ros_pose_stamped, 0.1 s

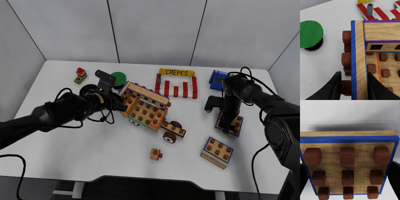R 385 -304 37, -8 -24 -97, 92 -38 2, 95. L 389 137 153, 64 -29 -71, -41 -91 0, 27. Camera 20 -8 695, 56 4 -83, 7 -100 0
right_pose: {position: {x: 0.3848, y: -0.3041, z: 0.0371}, orientation: {x: 0.826, y: 0.549, z: -0.099, w: 0.078}}
right_gripper: {position: 0.0950}
left_pose: {position: {x: 0.3889, y: 0.1372, z: 0.1529}, orientation: {x: 0.904, y: -0.192, z: 0.373, w: 0.079}}
left_gripper: {position: 0.0268}

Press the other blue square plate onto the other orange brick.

right_pose: {position: {x: 0.3597, y: -0.3060, z: 0.0864}, orientation: {x: 0.828, y: 0.547, z: -0.053, w: 0.110}}
right_gripper: {position: 0.0541}
left_gripper: {position: 0.0000}
